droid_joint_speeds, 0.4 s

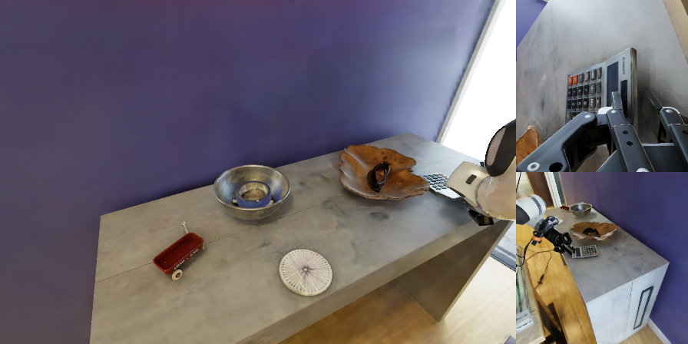R joints 62 31 -23 -152 -78 135 65, 324 34 28, 42 -71 -57, -64 22 -74, 27. Camera 153 773 446, 73 -43 -54, -51 -86 -1

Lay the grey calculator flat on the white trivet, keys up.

[0.00, -0.01, 0.00, 0.00, 0.00, -0.01, 0.00, 0.70]
